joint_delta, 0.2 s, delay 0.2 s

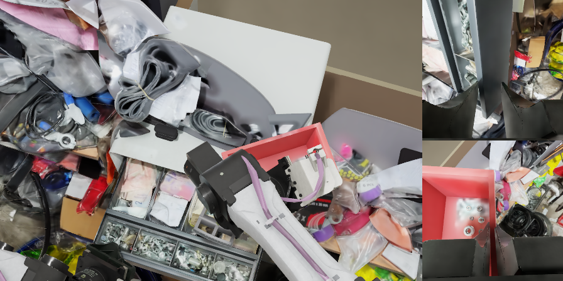R joints 52 95 82 -89 59 114, 268 -177 1350, 61 -62 -49, -76 -64 -15, 4. L joints -96 70 33 -36 -40 7, 92 114 1213, 62 -28 -73, -76 1 -65, 31. Camera -65 -126 2197, 40 13 -91, 30 -95 0

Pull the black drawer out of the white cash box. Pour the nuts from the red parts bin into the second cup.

R496370555596449235496 L440458549363503415524
